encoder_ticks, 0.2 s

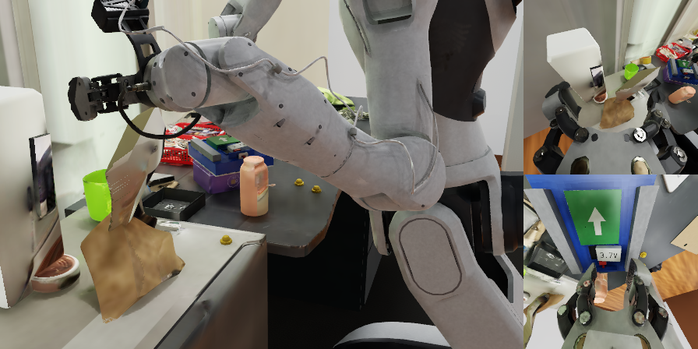R joints 39 -95 -72 -87 136 39 10, 418 -121 138, -3 -5 -100, -65 -76 6, 56. L joints 93 -73 -148 -118 12 -50 -76, 361 445 356, 89 -39 -25, -40 -92 -1, 120. Camera -169 1136 543, 36 -86 -35, -92 -39 -1
2493,971,1231,1061,3600,2492,2167,56,3101,1212,367,706,2190,1478,1186,120

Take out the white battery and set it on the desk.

2478,961,1228,1075,3605,2493,2163,56,3101,1212,367,706,2190,1478,1186,120
